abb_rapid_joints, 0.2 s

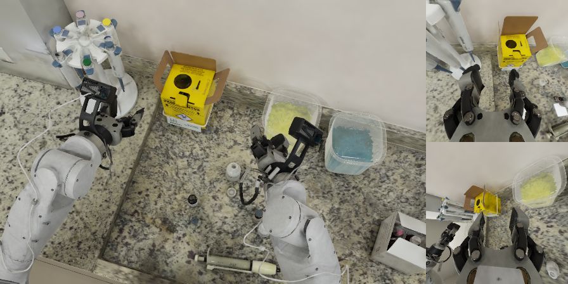R joints -41 -76 58 -102 -31 51 44, 592 -35 222, 84 39 -39, 5 -76 -65, 57. L joints 58 -55 -82 -112 49 18 -63, 570 285 210, 88 -13 -46, -9 -99 10, 56. Camera 173 -39 1146, 37 11 -92, 28 -96 0
T_ROB_R: MoveAbsJ [-41.1,-75.9,58.2,-102.2,-31.5,50.9,43.8], vmax, fine, tool0;
T_ROB_R: g_MoveTo 56.8;
T_ROB_L: MoveAbsJ [58.2,-54.6,-82.2,-112.2,48.9,18.4,-62.6], vmax, fine, tool0;
T_ROB_L: g_MoveTo 56.2;

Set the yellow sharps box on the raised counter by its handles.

T_ROB_R: MoveAbsJ [-44.1,-84.2,59.5,-98.5,-34.5,50.0,40.0], vmax, fine, tool0;
T_ROB_R: g_MoveTo 46.7;
T_ROB_L: MoveAbsJ [55.7,-56.7,-79.9,-109.9,50.6,19.8,-61.8], vmax, fine, tool0;
T_ROB_L: g_MoveTo 46.5;
